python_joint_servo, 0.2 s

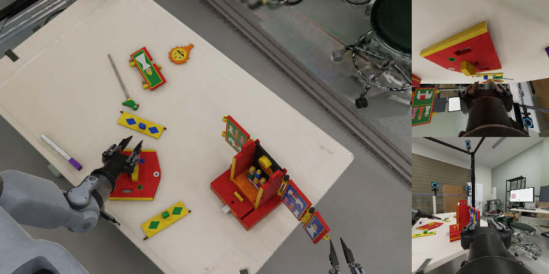R joints -54 69 9 76 23 15 -50, 514 -6 155, 51 86 1, 86 -51 0, 24. L joints 84 -16 12 -94 101 42 32, 356 559 43, 81 38 -44, -42 91 -1, 32. Camera 106 -6 1335, 28 31 -91, 74 -67 0
right.servo_j([-0.949, 1.203, 0.162, 1.319, 0.401, 0.263, -0.871])
right.gripper.move(0.024)
left.servo_j([1.473, -0.286, 0.207, -1.634, 1.763, 0.734, 0.561])
left.gripper.move(0.032)

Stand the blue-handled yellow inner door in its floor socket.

right.servo_j([-0.950, 1.203, 0.162, 1.318, 0.401, 0.264, -0.871])
left.servo_j([1.500, -0.321, 0.144, -1.574, 1.755, 0.702, 0.502])
left.gripper.move(0.033)
